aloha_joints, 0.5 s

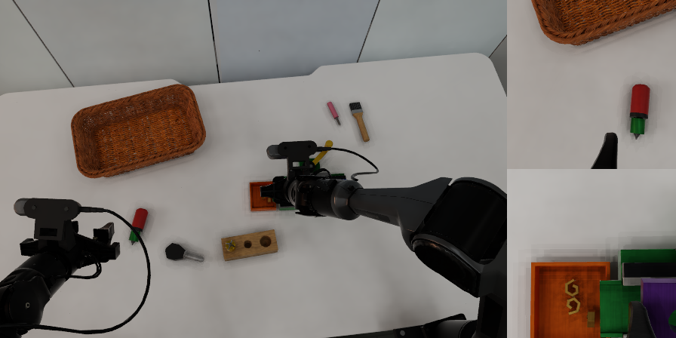R joints 35 124 -61 -43 23 84, 342 -89 65, 39 -3 -92, -8 -100 0, 40. L joints -7 64 -28 -11 24 18, 269 285 206, 60 -12 -79, -19 -98 1, 55. Camera 76 34 846, 38 -6 -92, -14 -99 0
[-0.128, 1.118, -0.482, -0.200, 0.420, 0.314, 0.55, 0.607, 2.163, -1.062, -0.751, 0.393, 1.465, 0.40]

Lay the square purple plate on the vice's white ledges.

[-0.128, 1.118, -0.482, -0.200, 0.420, 0.314, 0.56, 0.610, 2.201, -1.039, -0.905, 0.347, 1.621, 0.00]
